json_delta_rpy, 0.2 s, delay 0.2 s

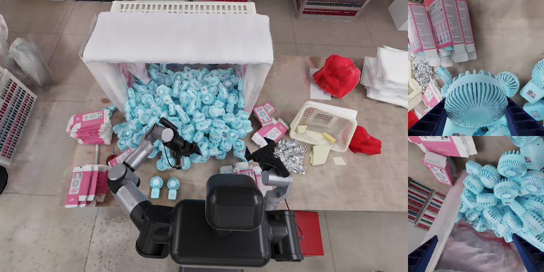R 441 -227 264, 79 10 -60, -40 83 -39, 103. L 376 101 205, -19 -58 -80, 5 80 -59, 70. Camera -8 58 1348, 41 0 -91, 2 -100 1

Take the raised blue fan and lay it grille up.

{"right": {"position": {"x": -3.6, "y": 22.8, "z": 11.7}, "rotation": {"roll": 6.0, "pitch": 5.6, "yaw": 2.7}, "grip": 0.68}, "left": {"position": {"x": -1.5, "y": -11.7, "z": 13.3}, "rotation": {"roll": -6.5, "pitch": 0.9, "yaw": 1.7}, "grip": 0.28}}
